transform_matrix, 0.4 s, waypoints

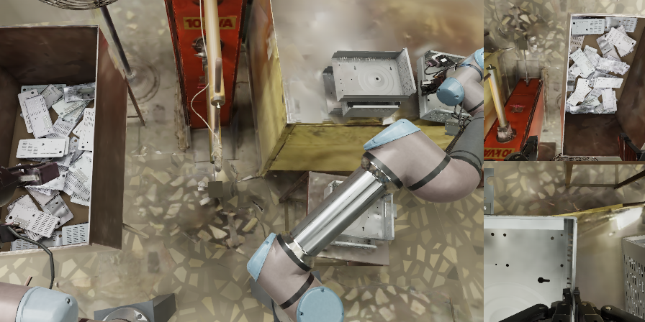R 644 -898 95, 19 -5 -98, 27 96 0, 4. L 373 308 538, 48 0 -88, 1 100 1, 88. Camera 145 -9 1165, 29 -13 -95, -16 -98 9
right matrix: -0.944 0.270 0.188 0.644 0.265 0.963 -0.051 -0.898 -0.194 0.002 -0.981 0.095; gripper: 0.004
left matrix: -0.877 0.009 0.480 0.373 0.012 1.000 0.003 0.308 -0.480 0.008 -0.877 0.538; gripper: 0.088

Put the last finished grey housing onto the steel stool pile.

right matrix: -0.943 0.271 0.191 0.505 0.265 0.963 -0.056 -0.842 -0.199 -0.002 -0.980 0.206; gripper: 0.000
